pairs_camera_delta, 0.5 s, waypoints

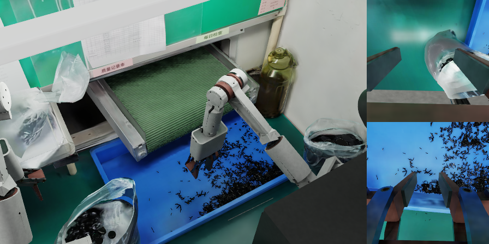R 51 134 1061, -7 59 80, 83 -41 37, 37. L -347 181 804, 1 66 75, 86 -39 33, 78. Camera 1014, 0 -66 -75

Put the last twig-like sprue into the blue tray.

done
